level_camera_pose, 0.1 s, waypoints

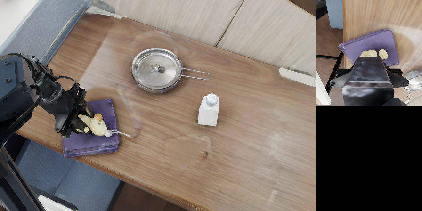R -136 583 306, 39 92 -9, 22 1 98, 22. Camera 617, 0 86 51, 100 0 0
R466646327539592491522501598022

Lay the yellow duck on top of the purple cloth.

R465646327539591490521501598056
